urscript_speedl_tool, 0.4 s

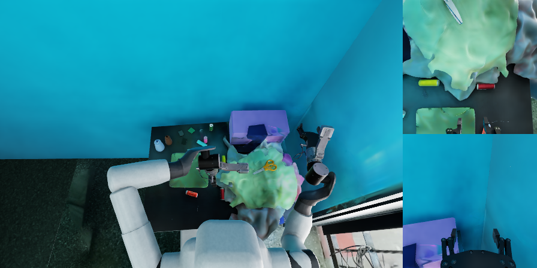R 485 906 475, 22 26 94, 97 0 -22, 71. L 41 1051 279, 13 99 0, 0 0 -100, 43. Camera 1198, -2 90 45, 100 2 0

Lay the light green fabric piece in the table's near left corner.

speedl(in_tool([0.000, 0.000, 0.000, 0.00, 0.00, 0.00]), a=5) # right
rq_move(0) # right
speedl(in_tool([-0.108, 0.020, 0.156, 0.01, -0.21, 0.02]), a=5) # left
rq_move(99) # left
